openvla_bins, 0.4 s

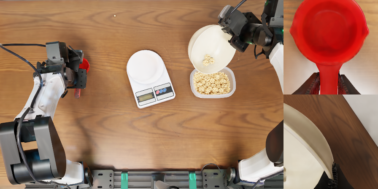R 279 -213 776, -34 -35 87, 52 -84 -13, 4. L -234 -57 873, 4 -3 100, 100 6 -4, 18. Camera 883, -1 -31 -95

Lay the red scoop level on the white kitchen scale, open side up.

127 128 127 129 127 128 0 128 127 128 128 129 129 0
